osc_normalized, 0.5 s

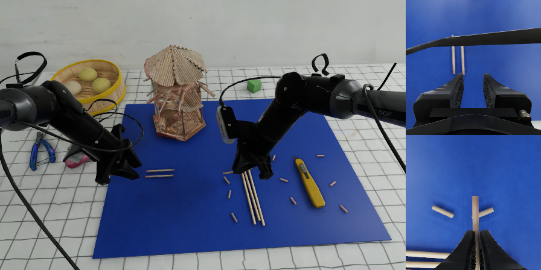R 344 -30 59, -9 39 -92, 99 15 -4, 3. L 346 208 63, -3 -47 -88, -100 3 2, 25. Camera 27 60 535, 66 -2 -75, -3 -100 0

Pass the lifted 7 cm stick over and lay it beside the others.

[-0.162, 0.239, 0.068, -0.007, 0.008, -0.376, 1.00, -0.073, -0.441, 0.086, -0.018, 0.007, -0.092, 0.53]
